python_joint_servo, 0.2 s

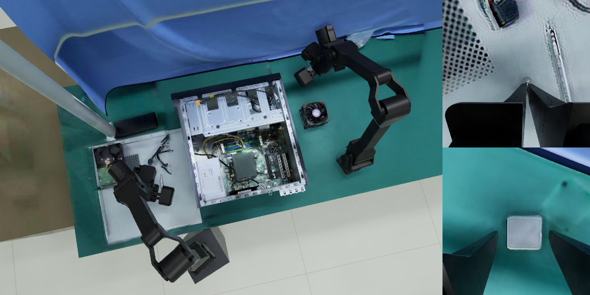R joints -14 108 66 -38 -4 -17, 358 -387 11, 18 3 -98, 6 -100 -2, 56. L joints 10 99 58 -49 2 53, 284 353 15, 1 -4 -100, -69 -73 2, 1. Camera 134 168 1140, 13 -10 -99, -52 -85 1
right.servo_j([-0.242, 1.888, 1.160, -0.669, -0.072, -0.297])
right.gripper.move(0.056)
left.servo_j([0.167, 1.727, 1.019, -0.856, 0.040, 0.923])
left.gripper.move(0.001)

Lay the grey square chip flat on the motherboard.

right.servo_j([-0.242, 1.895, 1.154, -0.657, -0.072, -0.296])
right.gripper.move(0.055)
left.servo_j([0.167, 1.727, 1.018, -0.855, 0.040, 0.923])
left.gripper.move(0.000)
